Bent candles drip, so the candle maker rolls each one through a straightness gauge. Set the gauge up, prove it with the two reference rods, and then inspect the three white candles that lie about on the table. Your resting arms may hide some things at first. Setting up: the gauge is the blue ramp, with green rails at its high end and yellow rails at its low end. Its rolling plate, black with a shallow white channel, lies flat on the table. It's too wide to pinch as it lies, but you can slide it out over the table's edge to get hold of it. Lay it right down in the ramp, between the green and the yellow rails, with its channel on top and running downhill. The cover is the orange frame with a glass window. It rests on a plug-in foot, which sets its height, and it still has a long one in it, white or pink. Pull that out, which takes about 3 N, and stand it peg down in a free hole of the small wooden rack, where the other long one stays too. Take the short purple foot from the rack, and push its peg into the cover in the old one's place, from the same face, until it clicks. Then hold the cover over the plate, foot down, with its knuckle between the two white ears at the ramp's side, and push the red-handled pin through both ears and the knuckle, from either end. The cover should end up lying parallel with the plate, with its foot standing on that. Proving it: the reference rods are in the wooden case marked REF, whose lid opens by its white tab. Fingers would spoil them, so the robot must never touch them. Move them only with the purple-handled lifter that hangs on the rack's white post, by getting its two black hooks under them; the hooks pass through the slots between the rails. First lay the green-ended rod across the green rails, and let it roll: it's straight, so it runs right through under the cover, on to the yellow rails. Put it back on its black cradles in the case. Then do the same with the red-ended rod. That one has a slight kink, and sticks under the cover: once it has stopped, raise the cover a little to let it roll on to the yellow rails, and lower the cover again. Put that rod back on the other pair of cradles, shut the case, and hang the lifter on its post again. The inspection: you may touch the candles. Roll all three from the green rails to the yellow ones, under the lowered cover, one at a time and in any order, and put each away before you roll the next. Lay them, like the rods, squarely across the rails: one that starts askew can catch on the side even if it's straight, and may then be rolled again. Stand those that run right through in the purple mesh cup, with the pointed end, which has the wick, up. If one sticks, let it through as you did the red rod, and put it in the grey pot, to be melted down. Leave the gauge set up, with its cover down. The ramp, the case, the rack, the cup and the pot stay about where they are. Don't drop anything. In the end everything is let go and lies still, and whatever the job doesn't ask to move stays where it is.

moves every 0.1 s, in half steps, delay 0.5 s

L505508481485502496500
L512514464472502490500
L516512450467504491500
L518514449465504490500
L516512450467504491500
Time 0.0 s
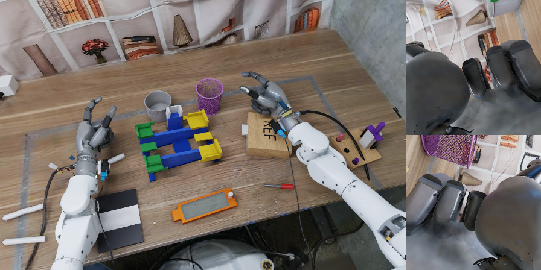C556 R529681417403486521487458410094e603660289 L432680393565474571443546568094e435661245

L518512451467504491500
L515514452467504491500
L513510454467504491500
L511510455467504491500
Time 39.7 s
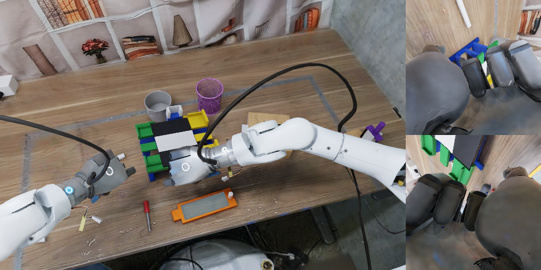C556 R486696344482592534598518503030e611639312 L442691340477589539565484574035e401618219

L532532488491532504500e513540549
L532522497493526502500
L526518495493520502500
L515510500496512501500
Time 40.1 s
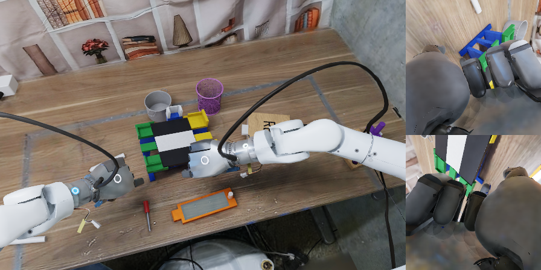C556 R498692348487591539599516495030e621634308 L447696337482591537578490562035e402624224

L511510499496510499500
L510514494496510501500
L512514493496510501500
L512510495498510501500
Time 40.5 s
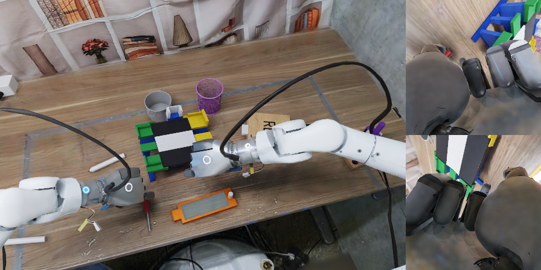C556 R498692348487591539599516495030e622633308 L453703333487593533589497545035e404630233

L509510496498508501500
L509512496496508501500
L510512494496510501500
L507506498498506499500e496490515
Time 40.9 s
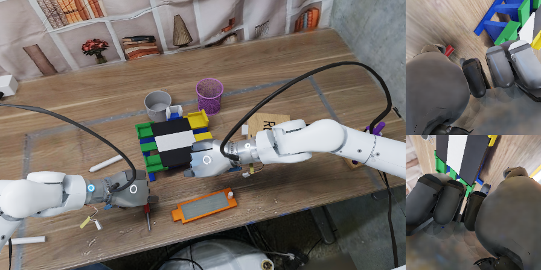C556 R498692348487591539599516495030e622633308 L456705332489594531593498537035e404632237

L504502499e494488507
L496504499
L496504499
hold
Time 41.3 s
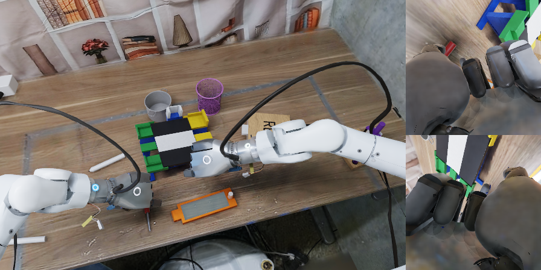C556 R498692348487591539599516495030e622633308 L458707331490595530595500531035e405632240

hold
hold
hold
L500516500
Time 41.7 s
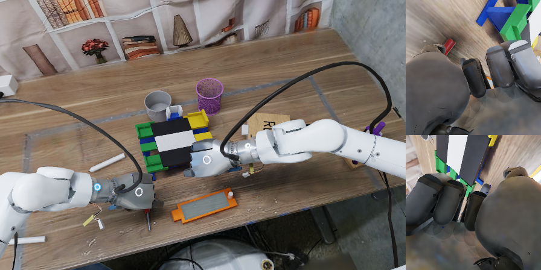C556 R498692348487591539599516495030e622633308 L459708331492595530596499529035e405631242

L499526502
L504528499
L507524498
L505520497
L505518497
L504518499
L504518499
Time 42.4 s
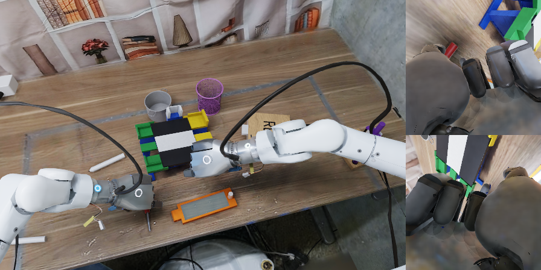C556 R498692348487591539599516495030e622633308 L458711332491595530596500530035e405632242

L504516499
L504510499498500499464
L504504499498500499464
L502502501500500500491
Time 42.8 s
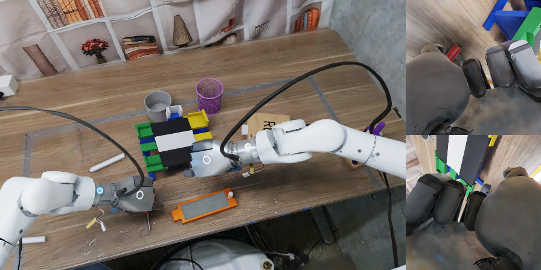C556 R498692348487591539599516495030e622633308 L458714332491595530596500530035e406633242

L500502500500500500491
L502500499500500500491
L502502499
hold
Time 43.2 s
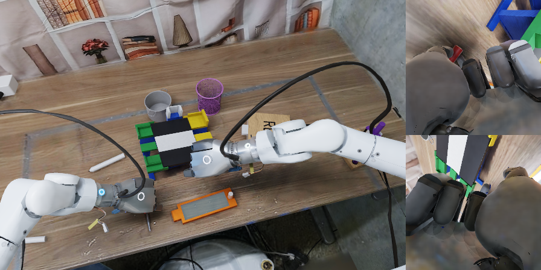C556 R498692348487591539599516495030e622633308 L458717332491595530596500530012e406634243

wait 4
L499462498500498500491
L496422499500496500491
L483422510502480501491
L471446513501466502491
L470468504499462502491
L473474501499464502491e488478455
L473482501499464502491e490478456
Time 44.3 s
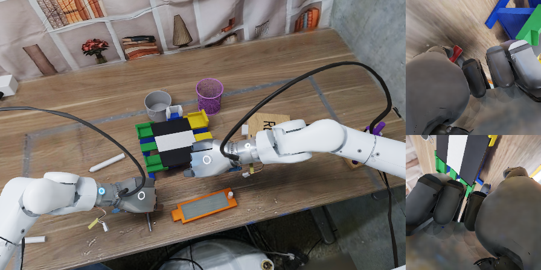C556 R498692348487591539599516495030e622633308 L459712331491595528595500531012e406633242

L471486500499464502491
L474492497500462500491
L476498497500462500491
L478508496498464499491e514522466
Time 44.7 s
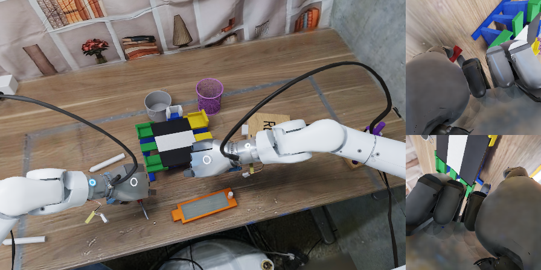C556 R498692348487591539599516495030e622633308 L455701334484595526585500552012e403630236

L480510497498464499491e519534470
L485512500499462498491
L485518500499464498491
L485524502499464498491
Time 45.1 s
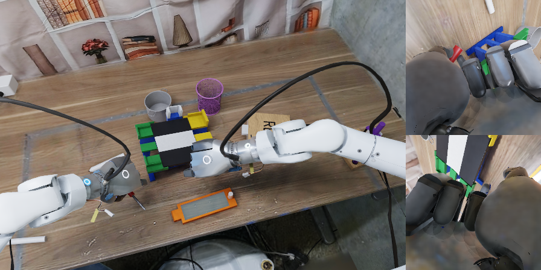C556 R498692348487591539599516495030e622633308 L449698336477595522567499574012e402627228

L482530503501462498491
L487534503501464498491
L489538501499464498491
L493544502499472498491
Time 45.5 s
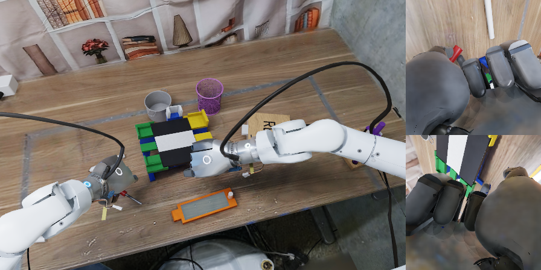C556 R498692348487591539599516495030e622633308 L443700337472595514544500590012e406632222

L498544501499480498491
L498532499499488498491
L501524502
L499524502
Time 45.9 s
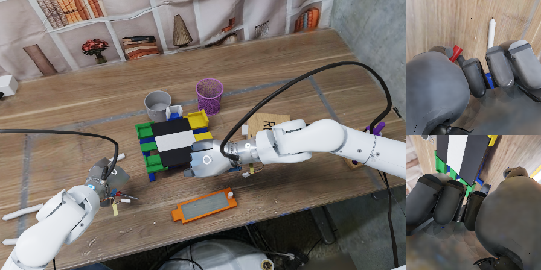C556 R498692348487591539599516495030e622633308 L438705338469595507521500598012e410639220

L500524500
L499512502
L500504500500500500517
L499498502502500501517
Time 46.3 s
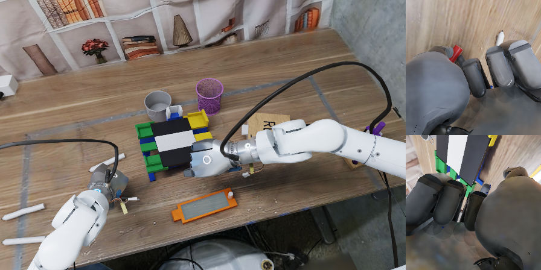C556 R498692348487591539599516495030e622633308 L437713338469595501505500600012e415646220

L499498502502500501512
hold
hold
hold
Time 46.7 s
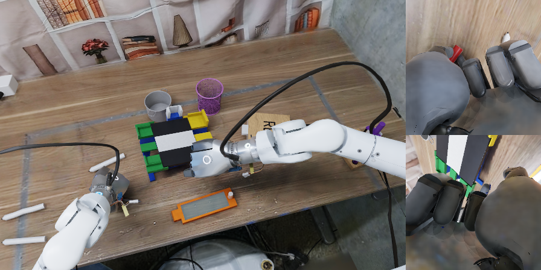C556 R498692348487591539599516495030e622633308 L437717338469595501505501600012e416647220

hold
hold
hold
L500484500
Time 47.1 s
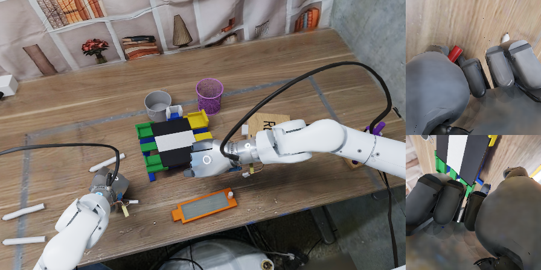C556 R498692348487591539599516495030e622633308 L436717338469595502505500600024e416647219

L500468500
L498476501
L498492501
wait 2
R524490519503510503500 L509474498499500498509
R546482536505522505500 L517448499499498496509
R551482539503524503500 L515436504503498497505
